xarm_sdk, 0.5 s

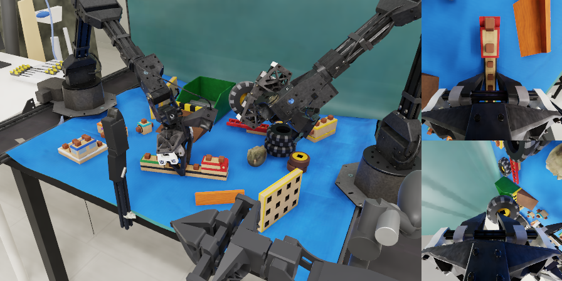R 1 -139 199, 79 57 -23, -49 35 -80, 25. L -144 -18 14, 8 -24 -97, -95 -30 -1, 31. Camera -777 -448 546, 75 42 -51, 49 -87 0
right.set_servo_cartesian([0.8, -139.3, 199.1, -106.0, 33.4, -63.1])
right.set_gripper_position(346)
left.set_servo_cartesian([-143.5, -18.0, 14.3, -179.6, -14.8, -72.5])
left.set_gripper_position(437)

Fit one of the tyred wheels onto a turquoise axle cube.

right.set_gripper_position(0)
left.set_servo_cartesian([-100.2, 81.4, 63.5, -179.8, -14.9, -92.9])
left.set_gripper_position(0)
